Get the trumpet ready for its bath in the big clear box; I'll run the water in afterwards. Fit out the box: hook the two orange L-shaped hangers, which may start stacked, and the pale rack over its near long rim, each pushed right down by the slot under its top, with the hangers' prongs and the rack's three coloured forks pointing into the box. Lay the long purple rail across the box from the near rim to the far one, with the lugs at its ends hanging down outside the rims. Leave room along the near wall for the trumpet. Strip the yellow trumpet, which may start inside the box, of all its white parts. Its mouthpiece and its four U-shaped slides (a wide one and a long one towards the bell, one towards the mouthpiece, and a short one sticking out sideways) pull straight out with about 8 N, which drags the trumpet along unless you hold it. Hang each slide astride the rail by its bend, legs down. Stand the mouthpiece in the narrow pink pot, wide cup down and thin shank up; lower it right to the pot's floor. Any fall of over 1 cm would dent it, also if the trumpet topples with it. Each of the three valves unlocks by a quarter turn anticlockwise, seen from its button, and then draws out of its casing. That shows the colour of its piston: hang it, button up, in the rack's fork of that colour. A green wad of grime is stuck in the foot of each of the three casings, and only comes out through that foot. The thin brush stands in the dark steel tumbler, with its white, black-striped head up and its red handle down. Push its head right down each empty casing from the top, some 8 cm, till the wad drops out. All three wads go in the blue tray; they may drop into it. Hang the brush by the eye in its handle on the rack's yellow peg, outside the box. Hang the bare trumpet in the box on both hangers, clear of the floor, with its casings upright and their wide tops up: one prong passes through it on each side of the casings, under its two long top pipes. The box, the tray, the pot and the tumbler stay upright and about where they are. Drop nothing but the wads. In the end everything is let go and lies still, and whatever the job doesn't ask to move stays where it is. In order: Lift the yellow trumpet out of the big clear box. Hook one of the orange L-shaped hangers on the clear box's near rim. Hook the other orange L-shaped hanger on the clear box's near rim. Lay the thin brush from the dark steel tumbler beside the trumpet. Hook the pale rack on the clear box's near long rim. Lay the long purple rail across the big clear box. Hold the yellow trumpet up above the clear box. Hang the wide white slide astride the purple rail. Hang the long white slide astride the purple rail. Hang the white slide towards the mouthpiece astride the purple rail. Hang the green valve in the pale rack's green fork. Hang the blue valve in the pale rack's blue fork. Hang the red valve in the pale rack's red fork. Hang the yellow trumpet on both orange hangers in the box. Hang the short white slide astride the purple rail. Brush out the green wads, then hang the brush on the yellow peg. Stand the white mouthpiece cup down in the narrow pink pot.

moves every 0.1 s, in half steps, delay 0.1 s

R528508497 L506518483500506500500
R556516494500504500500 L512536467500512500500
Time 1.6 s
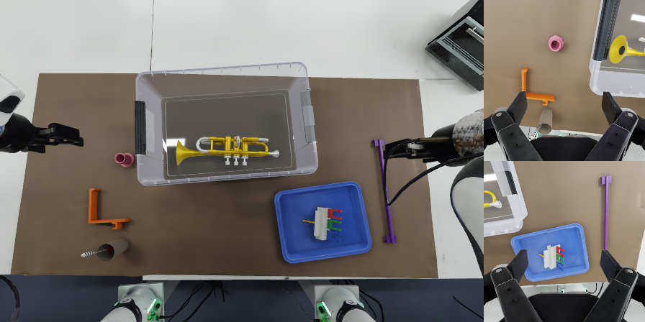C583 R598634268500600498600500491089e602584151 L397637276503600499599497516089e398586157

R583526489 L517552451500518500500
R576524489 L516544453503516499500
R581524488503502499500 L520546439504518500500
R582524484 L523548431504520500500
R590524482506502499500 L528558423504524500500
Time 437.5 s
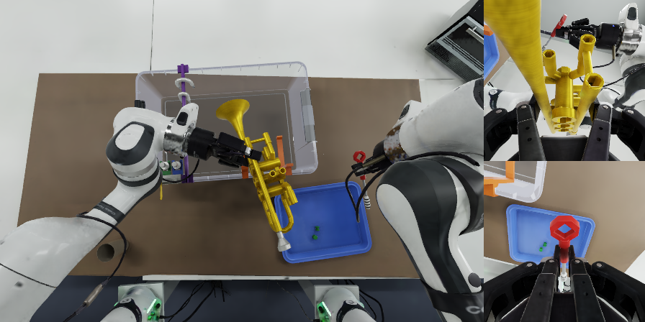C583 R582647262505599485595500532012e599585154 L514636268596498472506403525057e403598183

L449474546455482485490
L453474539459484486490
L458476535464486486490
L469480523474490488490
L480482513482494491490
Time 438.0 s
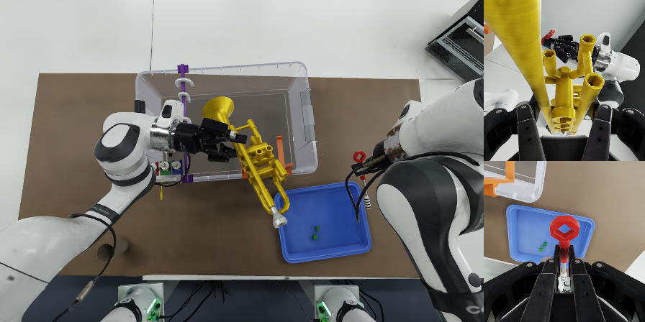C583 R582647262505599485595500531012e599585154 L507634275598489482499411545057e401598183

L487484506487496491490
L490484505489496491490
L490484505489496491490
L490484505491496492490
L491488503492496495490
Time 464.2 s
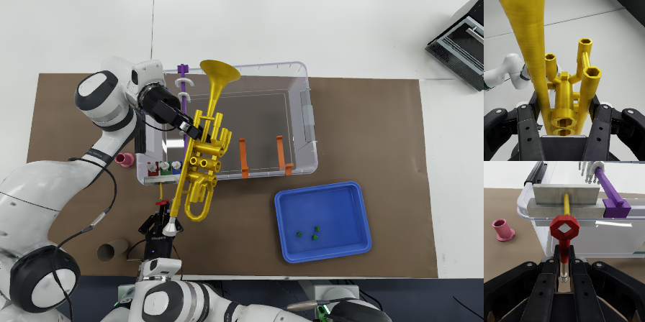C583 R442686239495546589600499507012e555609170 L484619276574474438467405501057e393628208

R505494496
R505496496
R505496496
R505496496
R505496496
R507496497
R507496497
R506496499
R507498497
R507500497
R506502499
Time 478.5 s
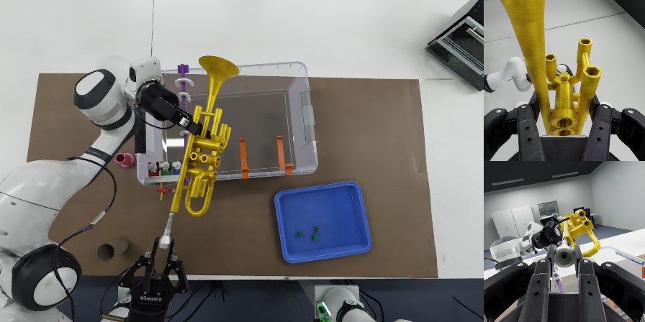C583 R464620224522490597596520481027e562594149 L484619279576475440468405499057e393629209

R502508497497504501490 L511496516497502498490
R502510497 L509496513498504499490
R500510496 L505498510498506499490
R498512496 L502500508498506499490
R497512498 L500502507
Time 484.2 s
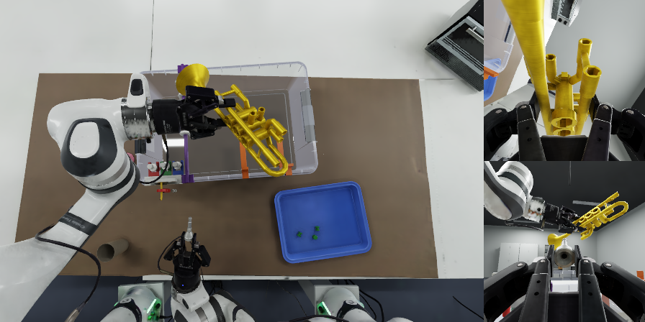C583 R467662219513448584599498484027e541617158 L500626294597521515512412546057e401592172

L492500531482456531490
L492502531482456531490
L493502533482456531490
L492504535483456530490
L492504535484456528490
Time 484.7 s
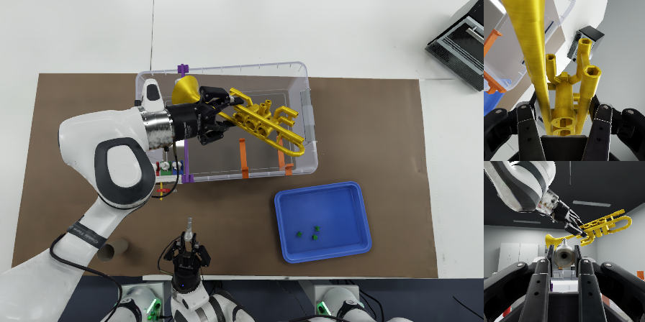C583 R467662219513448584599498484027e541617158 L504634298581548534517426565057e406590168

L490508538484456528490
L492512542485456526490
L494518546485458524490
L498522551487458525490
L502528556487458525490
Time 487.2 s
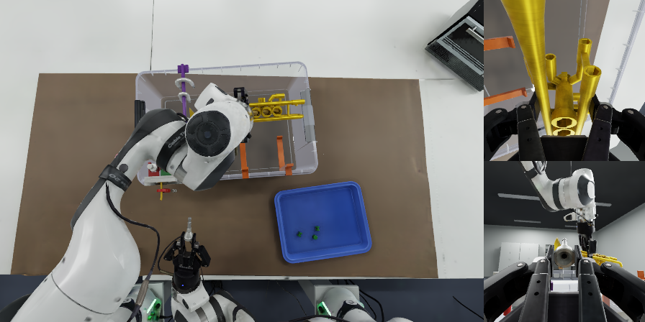C583 R466662219512448584599498484027e541617158 L507661308520589541493459591057e425603183

L499492509
hold
hold
hold
hold
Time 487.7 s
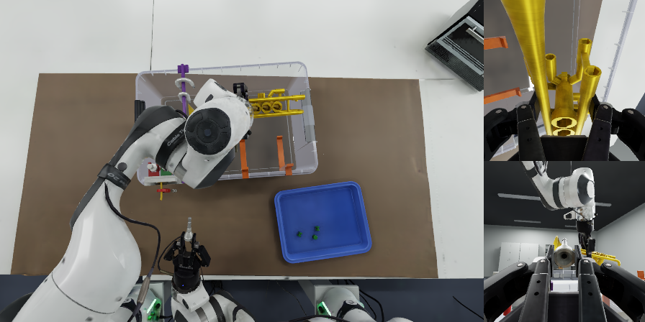C583 R466662219512448584599498484027e541617158 L507660309520588543493457590057e425603183

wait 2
L499512497497500498490
L502526497495500497490
L499546497495500497490
L498564496495500497490
L498572496497500493490
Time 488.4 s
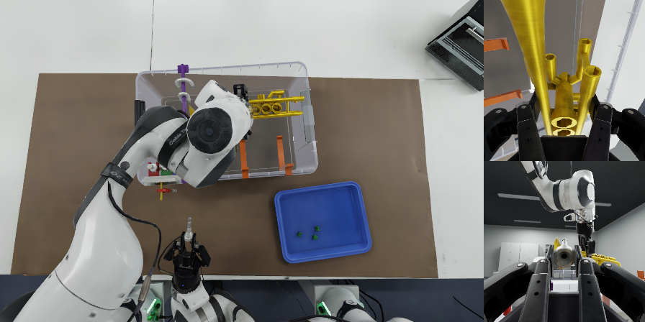C583 R466662219512448584599498484027e541617158 L507663309519589542493459591057e426604184

L498572496498500492490
L498568496500502488490
L499564494499502487490
L500560493498504484490
L503558492498504484490
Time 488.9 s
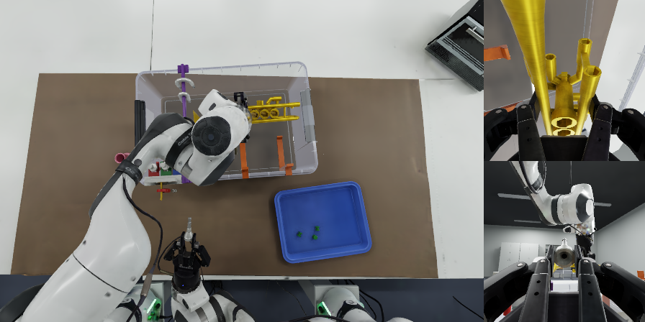C583 R466662219512448584599498484027e541617158 L507677310522588542493459591057e426606186

L505556492499506483490
L507558490499508483490
L507558490499508483490
L504558491500508486490
L504554491500508486490
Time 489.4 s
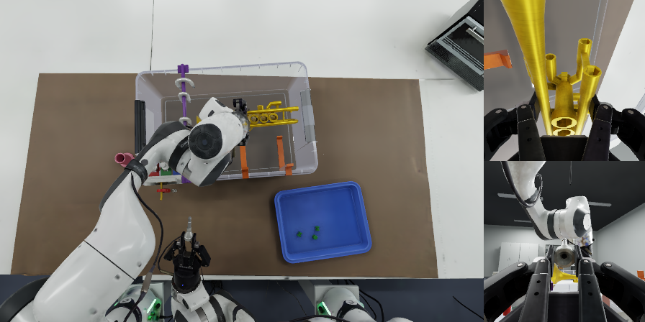C583 R466662219512448584599498484027e541617158 L509687310528587541492459591057e425607188

L505546492500508486490
L505538492499506487490
L503522492500506488490
L500516493499504490490
L500514493499504490490
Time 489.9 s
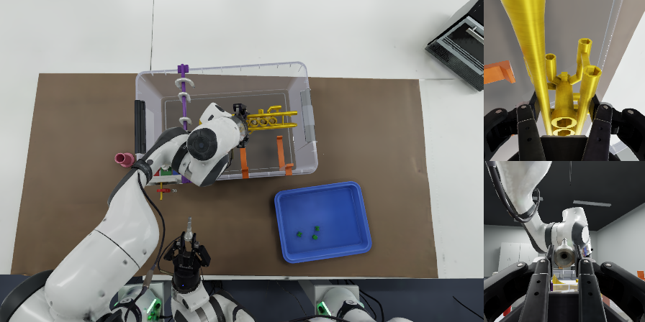C583 R466662219512448584599498484027e541617158 L510695310532586541492460591057e425610190

L500516493499504490490
L500518493499504490490
L503520492500506488490
L503518492502504489490
L500512493501504491490
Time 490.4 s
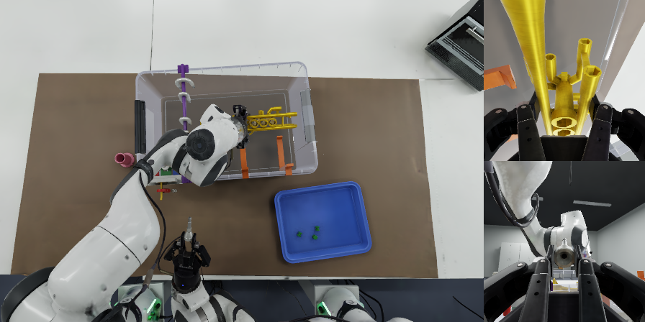C583 R466662219512448584599498484027e541617158 L510698310534585540493460591057e425611192

L498506492500504493490
L498500492500504493490
L498498492500502493490
L497498493500502493490
L498498492500502493490
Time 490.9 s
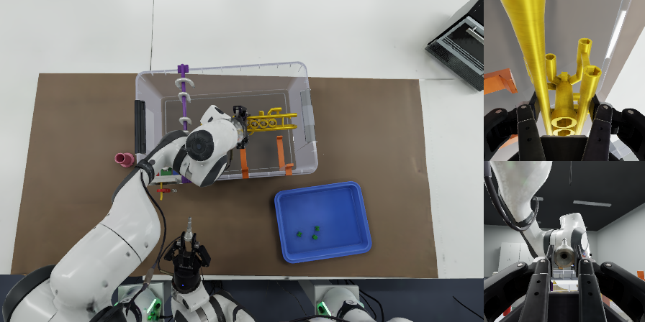C583 R466662219512448584599498484027e541617158 L510699310535585540493460591057e424611192

L495500492
L495500492
L495498492
L497496493
L499494494
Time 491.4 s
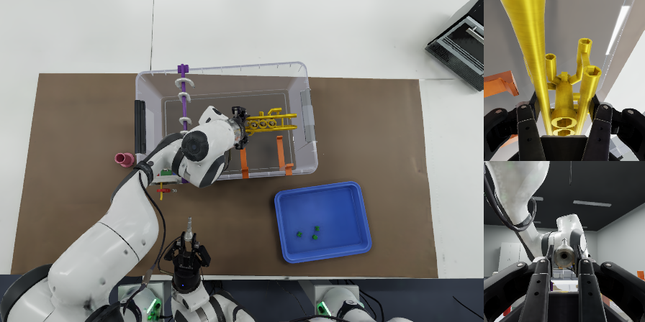C583 R466662219512448584599498484027e541617158 L510700310538583540492460591057e423611193

L499492494
L498494496
L497496498
hold
hold
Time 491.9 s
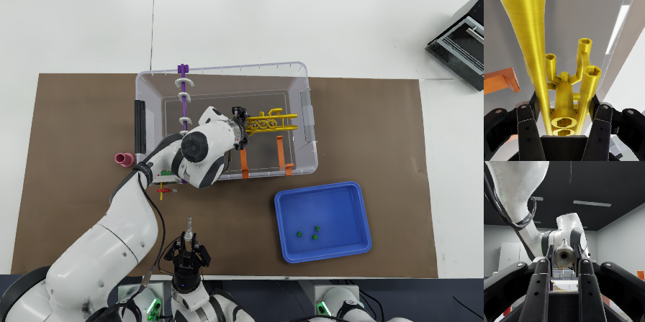C583 R466662219512448584599498484027e541617158 L510699309539583540492460591057e423610192

hold
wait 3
L499500502500498504490
L500498500500498507490
L502498501500498507490
L504494500
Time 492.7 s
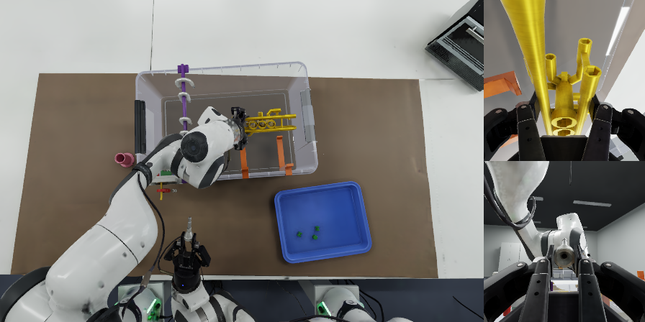C583 R467662219512448584599498484027e541617158 L509699309537584540493460591057e423610192

L507498490484498502490
L507502478468496501490
L508502469456496498490
L512500470451498495490
L513502473450498492490
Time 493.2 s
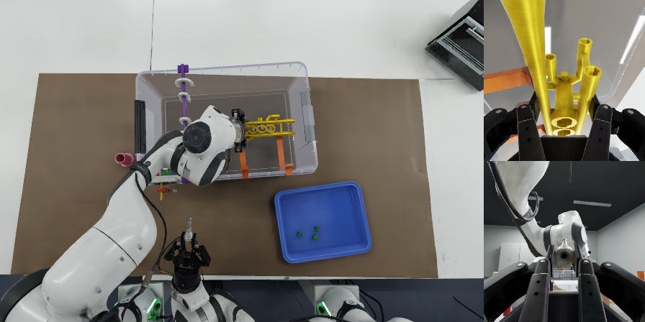C583 R467662219512448584599498484027e541617158 L509700303535590527493474596057e423610191

L515508476450500492490
L519514481462500492490
L522518484474500493490
L524516482485500493490
L520514473490500493490
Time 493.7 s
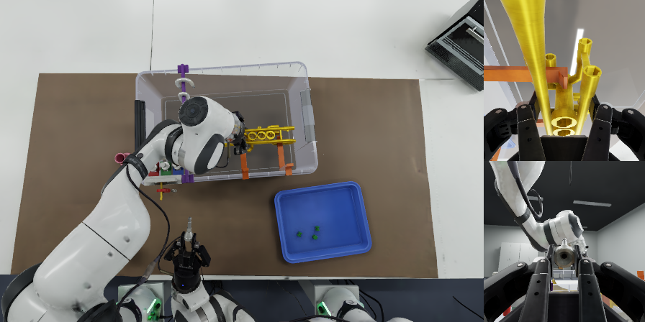C583 R467662219512448584599498484027e541617158 L509700296536593504492498600057e422612194

L516508468493500496490
L510508462495500497490
L504504457
L499500457
L498498466
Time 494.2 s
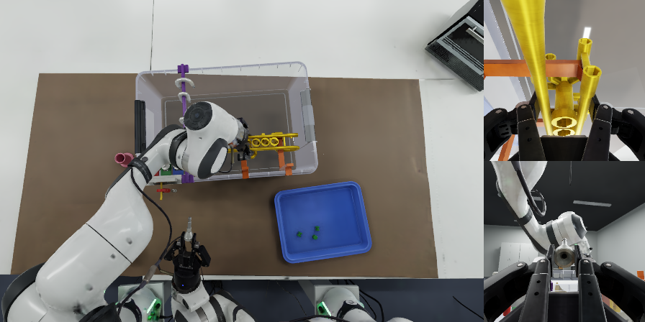C583 R467662219512448584599498484027e541617158 L512701290537593501493502600057e422611193

L495498478
L495498490
L495506497
L497514501
L500514500
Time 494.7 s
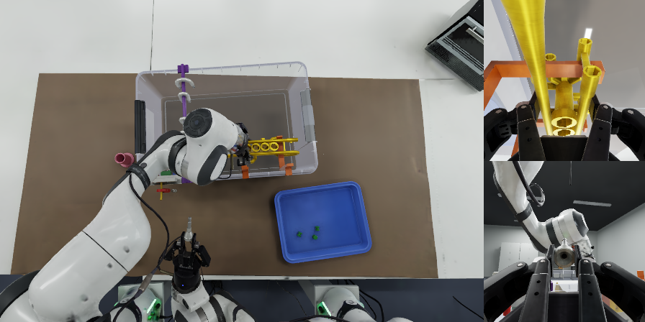C583 R466662219512448584599498484027e541617158 L511701286537593500493502600057e422608191

L502516501
L503518502
L505516503
L504518505
L504520505
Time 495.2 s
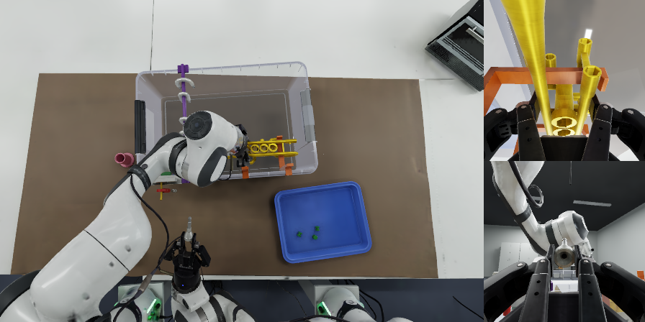C583 R466662219512448584599498484027e541617158 L511703286537593501493502600057e422608191

L505518508
L505516508
L506512509
L506510509
L506510509
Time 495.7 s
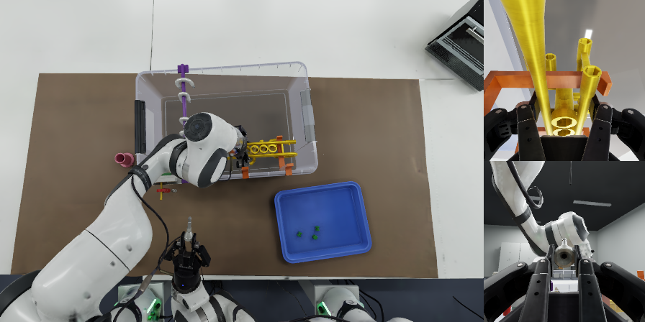C583 R466662219512448584599498484027e541617158 L510705285536593501493502600057e421608191

L506510509
L506510509
L507508507
L506506506
L505502503
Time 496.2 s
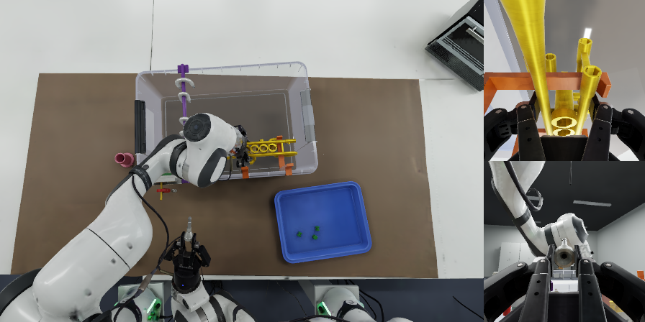C583 R466662219512448584599498484027e541617158 L511706286538593501492502600057e421609191

L505498503
L503496502
L502496504
L502498504
hold
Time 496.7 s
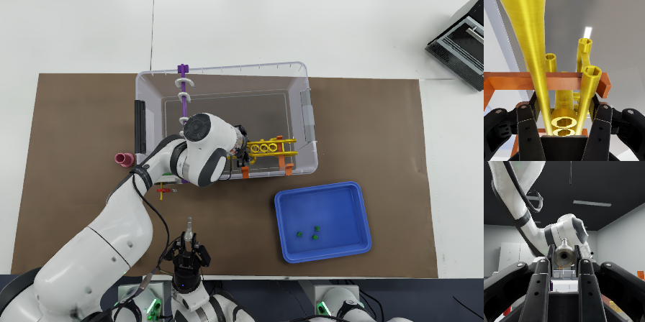C583 R466662219512448584599498484027e541617158 L511706286538592501492502600057e421609192

hold
hold
hold
hold
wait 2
L499500497499500502514
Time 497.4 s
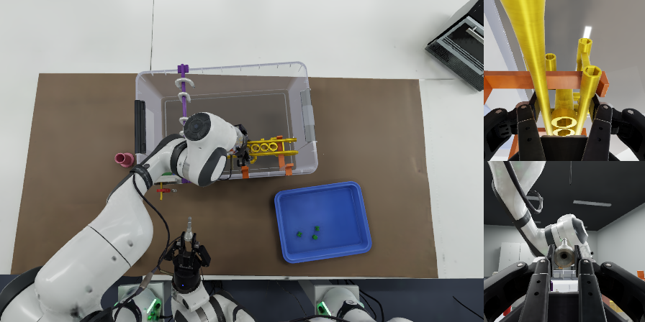C583 R466662219512448584599498484027e541617158 L511706287538592501492502600057e421610192

L499500497499500502511
L499500497499500502511
L499500497499500502506
L494510494
L494514491
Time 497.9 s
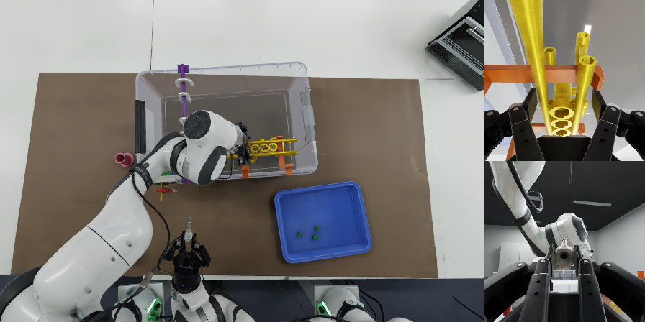C583 R466662219512448584599498484027e541617158 L512704287539592502492502600068e421610192

L494514494
L496512495
L495510497
L497506498
L496502500
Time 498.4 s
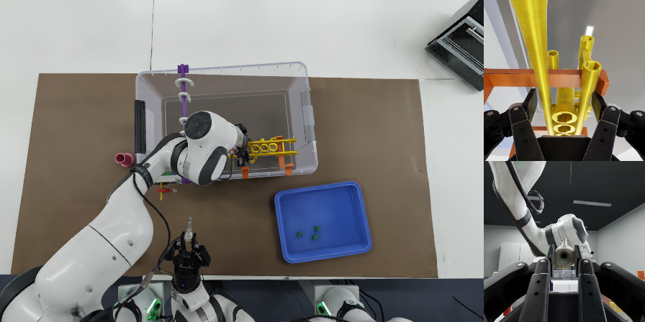C583 R466662219512448584599498484027e541617158 L512706286538592500493503600068e421610192

L496472500
L494440501
L494412501
L496388500
L495380497
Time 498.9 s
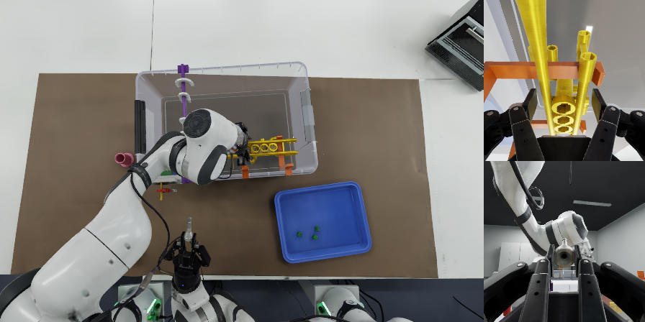C583 R466662219512448584599498484027e541617158 L512700287538592501493502600068e421609191

L496380495
L490384486494496498500
L482388479489496498500
L456390457475498491500
L431392437463498488500
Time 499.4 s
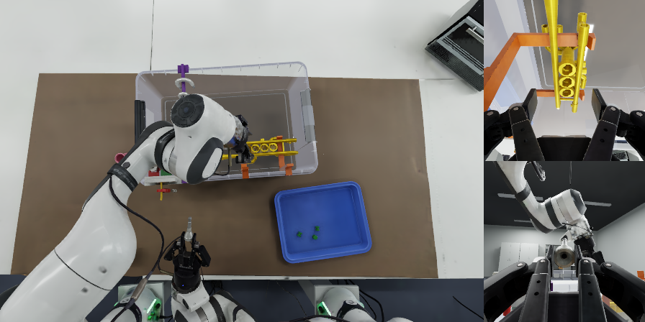C583 R467662219512448584599498484027e541617158 L511681285539592498493505600068e419604186

L416406434458498485495
L412420436460500484495
L424434441465502484500
L432446439465504484489
L434452436465504484489
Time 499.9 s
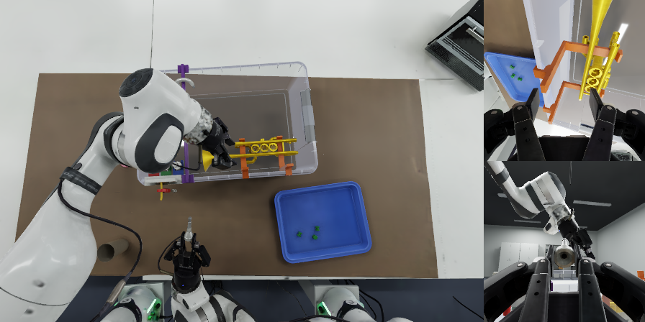C583 R467662219512448584599498484027e541617158 L495666274546585474493533594063e412599183

L439456439468504484490
L435458439468504484489
L431460434465502484489
L434464436468502487489
L433468431466502486488
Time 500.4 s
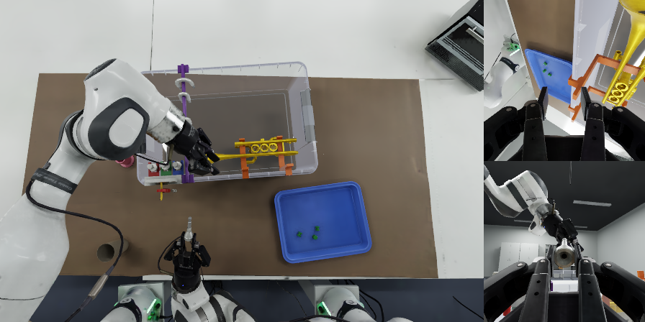C583 R467662219512448584599498484027e541617158 L485660265552573457497553585042e407598183

L434470424468502484489
L441472426469502485489
L441474422469502485500
L443476418468500487500
L448478419470500488500
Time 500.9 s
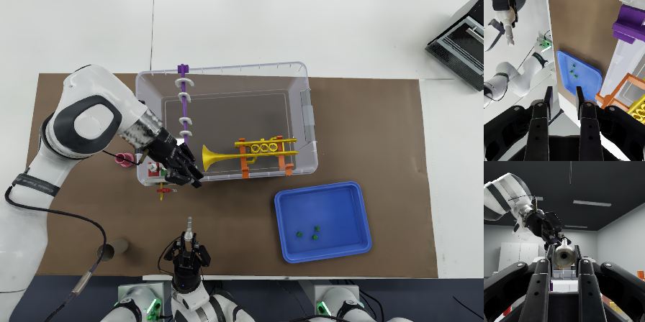C583 R467662219512448584599498484027e541617158 L474656254557557441503570571030e402597182

L462482440480500490500
L470484443485500490500
L477482447487500491500
L478482445485500493500
L479484451488498492500
